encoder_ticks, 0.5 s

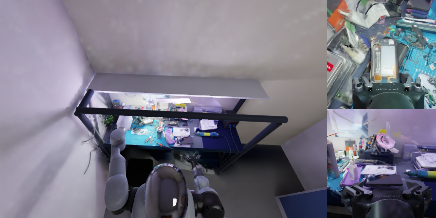R joints -106 73 31 127 12 -14 -1, 416 -219 109, 95 14 -29, 15 -99 0, 102. L joints -8 -70 62 -15 -32 11 62, 743 236 30, 26 -35 -90, -91 -41 -10, 74. Camera -64 15 1239, 64 1 -77, 4 -100 2
843,2881,2400,3496,2189,1885,2038,102,1961,1256,2751,1873,1686,2173,2756,74

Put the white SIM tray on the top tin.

843,2881,2400,3496,2189,1885,2038,102,1953,1400,2720,1590,1649,2344,2662,86
